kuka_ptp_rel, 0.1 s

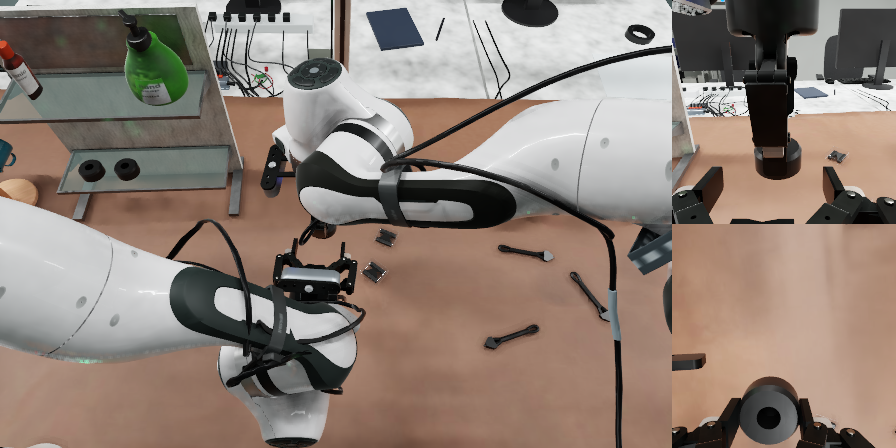R joints 36 36 20 -82 -13 115 -27, 450 32 187, 0 0 -100, 100 -8 0, 52. L joints -44 25 -28 -129 110 103 -149, 403 36 192, 98 -7 -21, -7 -100 0, 85. Camera 14 2 887, 53 0 -85, 2 -100 1

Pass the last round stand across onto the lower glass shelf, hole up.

R: GRIP(11.4)
L: PTP_REL {A1 0.48, A2 0.48, A3 0.16, A4 0.57, A5 0.61, A6 0.26, A7 0.15}
L: GRIP(84.5)
